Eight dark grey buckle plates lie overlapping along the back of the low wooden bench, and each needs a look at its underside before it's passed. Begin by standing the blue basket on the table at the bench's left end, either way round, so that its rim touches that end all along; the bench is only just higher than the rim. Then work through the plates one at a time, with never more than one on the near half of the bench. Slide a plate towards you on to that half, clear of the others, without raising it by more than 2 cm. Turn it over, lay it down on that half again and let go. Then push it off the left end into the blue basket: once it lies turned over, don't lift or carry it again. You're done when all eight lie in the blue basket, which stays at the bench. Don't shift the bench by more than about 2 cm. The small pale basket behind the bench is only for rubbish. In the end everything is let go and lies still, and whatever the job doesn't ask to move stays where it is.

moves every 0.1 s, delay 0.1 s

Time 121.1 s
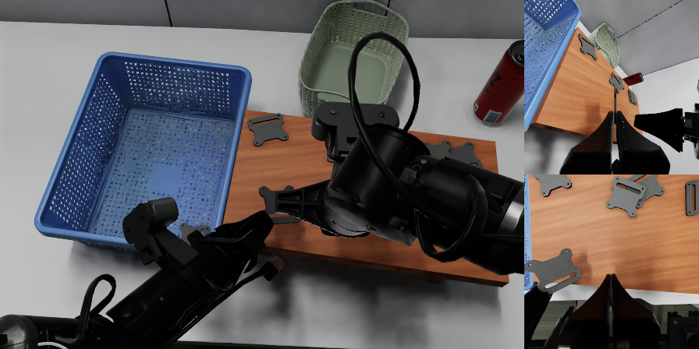C561 R519634313500596529600501497000 L497631312560534573558419490002

L501495501542522553499
L500496500542522552499
L499497500542522552499
L499497499542522552499
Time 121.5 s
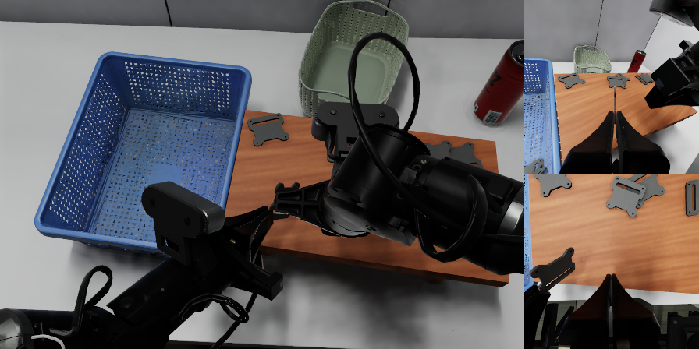C561 R519634313500596529600501497000 L499630312559533573581480444002

L499497499542522552499
L499499498542522552499
L498501497541522552499
L496506494540521550499
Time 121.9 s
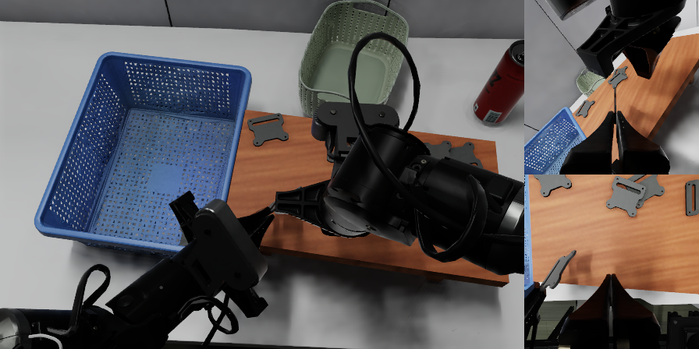C561 R519634313500596529600501497000 L499630311559532574552554434002

L495510491539521549499
L493517490532517540499
L491524491525513532499
L492525493516508521499
